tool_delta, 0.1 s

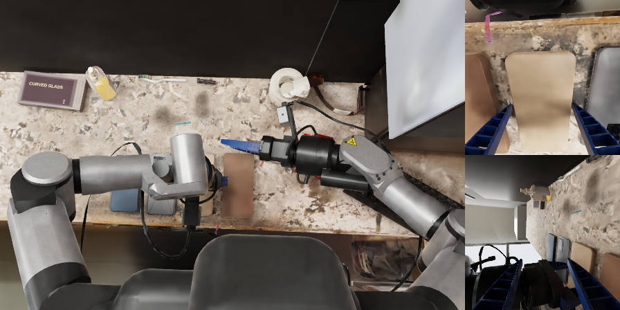R -3 1022 220, -93 30 22, 32 95 6, 64. L -85 1150 146, 0 100 0, -100 0 4, 85. Camera 1164, 0 98 19, 100 0 0

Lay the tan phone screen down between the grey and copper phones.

R500500500500500500499 L500500500500500500502
